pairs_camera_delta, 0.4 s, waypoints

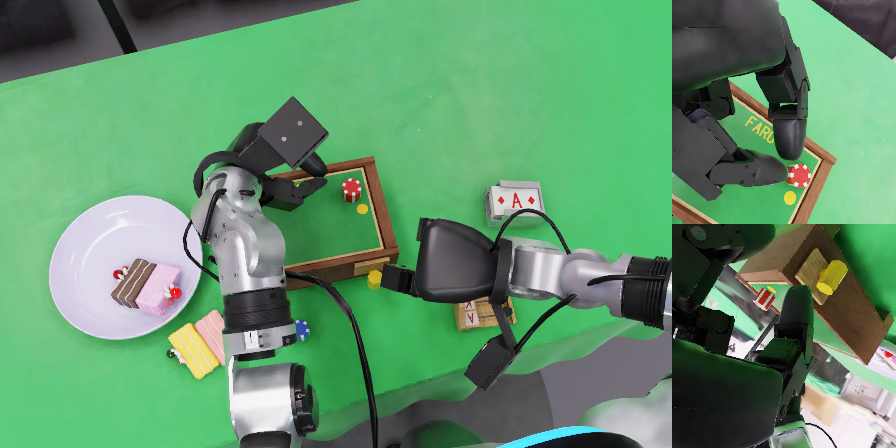R 99 56 698, -21 -6 98, -98 7 -21, 34, tips 14 59 132, 13 101 127, -32 41 64. L -21 -51 680, 75 28 59, 10 84 -53, 5, tips 7 -79 119, 7 -91 127, -39 -44 57. Camera 771, 0 -40 -92

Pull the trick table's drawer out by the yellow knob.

R: position x=-45 y=+7 z=+1 rotation rx=+0.0 ry=+1.0 rz=-1.3 grip=+10 thumb thumb_x=+0 thumb_y=-1 thumb_z=+0 index index_x=+0 index_y=+1 index_z=+0 | L: position x=+0 y=+0 z=+0 grip=-3 thumb thumb_x=+0 thumb_y=+1 thumb_z=+0 index index_x=+0 index_y=-1 index_z=+0
